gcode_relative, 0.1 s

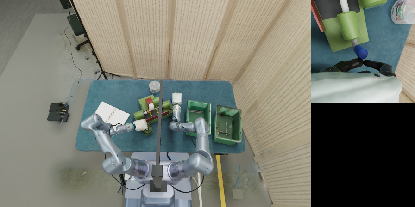R 572 -118 162, 34 6 -94, 92 19 34, 0, tips 2 108 95, -19 115 128, -26 79 87, -42 75 79, -59 69 78. L 330 140 96, 6 6 -100, 16 -99 -5, 17, tips 1 94 113, 21 114 143, 30 69 105, 44 68 91, 58 62 77. Camera -152 -7 1407, 48 3 -88, 3 -100 -2

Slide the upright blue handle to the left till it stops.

T2 G91 G1 X0.0 Y0.0 Z0.0 A0.0 B0.0 C0.0 S0.0
